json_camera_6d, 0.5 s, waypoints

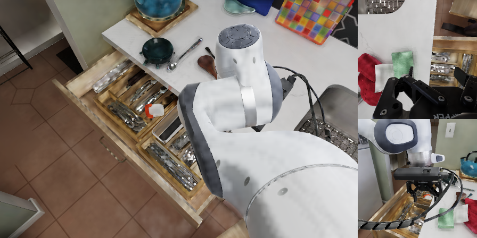R 173 -3 711, 21 41 89, -64 74 -19, 88. Camera 952, -2 -49 -87
{"arm": {"position": [0.173, -0.003, 0.711], "rotation": [0.735, 0.534, -0.418, -0.644, 0.742, -0.186], "gripper": 0.088}}

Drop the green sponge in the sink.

{"arm": {"position": [0.204, -0.068, 0.767], "rotation": [0.772, 0.512, -0.376, -0.601, 0.780, -0.173], "gripper": 0.088}}
